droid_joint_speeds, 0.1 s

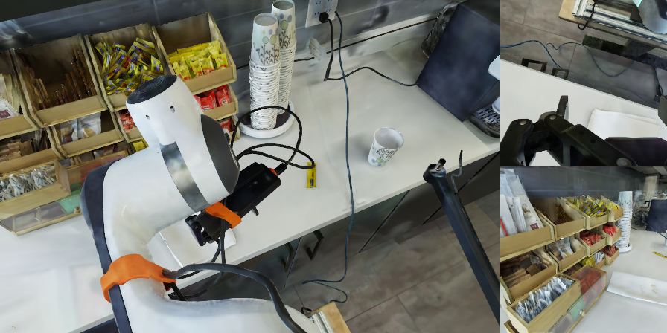R joints 0 -46 -3 -146 -15 87 -17, 249 -80 264, -23 -21 -95, -31 94 -14, 88. Camera 0 -6 860, 52 -21 -83, -39 -92 -1

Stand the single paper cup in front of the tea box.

[-0.01, 0.28, -0.27, -0.08, -0.82, 0.40, -0.76, 0.00]
